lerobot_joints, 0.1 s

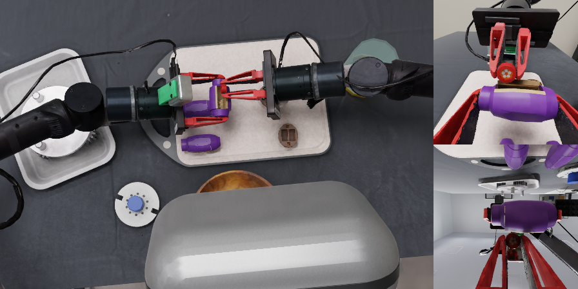R joints 11 140 -72 39 -15 107, 401 -12 148, 8 96 -28, -100 8 -2, 16. L joints -7 145 -86 -71 27 109, 393 6 111, -2 -98 -17, -100 2 1, 68. Camera 154 39 1038, 17 -2 -99, -12 -99 0
{"right_j1.pos": 10.8, "right_j2.pos": 139.6, "right_j3.pos": -72.0, "right_j4.pos": 38.6, "right_j5.pos": -14.5, "right_j6.pos": 107.0, "right_grip.pos": 17, "left_j1.pos": -6.6, "left_j2.pos": 145.3, "left_j3.pos": -85.6, "left_j4.pos": -70.8, "left_j5.pos": 26.6, "left_j6.pos": 109.2, "left_grip.pos": 74}

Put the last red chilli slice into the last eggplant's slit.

{"right_j1.pos": 10.1, "right_j2.pos": 140.2, "right_j3.pos": -73.0, "right_j4.pos": 40.0, "right_j5.pos": -15.2, "right_j6.pos": 105.2, "right_grip.pos": 10, "left_j1.pos": -6.6, "left_j2.pos": 145.3, "left_j3.pos": -85.6, "left_j4.pos": -70.8, "left_j5.pos": 26.6, "left_j6.pos": 109.2, "left_grip.pos": 29}
